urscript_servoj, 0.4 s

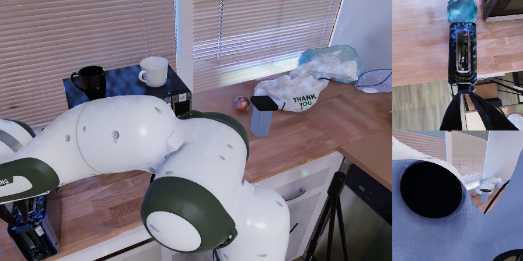R joints 27 0 17 -113 -3 113 99, 409 381 197, 0 -1 -100, -14 -99 1, 20. Camera -191 181 848, 71 -34 -62, -43 -90 0
servoj([0.4727, -0.0061, 0.3025, -1.9709, -0.0481, 1.9694, 1.7249])
rq_move(193)

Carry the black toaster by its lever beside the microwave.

servoj([0.4769, -0.0175, 0.3021, -1.9800, -0.0429, 1.9684, 1.7256])
rq_move(195)
